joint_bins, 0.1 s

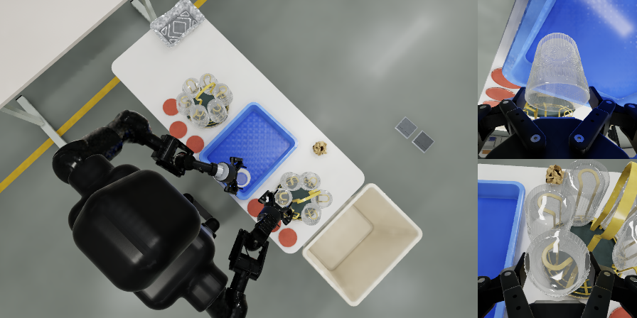R joints -12 -33 69 106 -128 23 -19, 347 -264 159, 72 5 -70, 7 -100 1, 69. L joints -36 2 3 -67 127 -11 14, 291 -97 84, 31 -43 -85, 81 58 0, 87. Camera 211 -150 1388, 9 9 -99, 72 -70 0

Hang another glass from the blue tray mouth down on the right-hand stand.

129 125 125 128 131 125 126 160 128 128 128 127 128 128 129 255
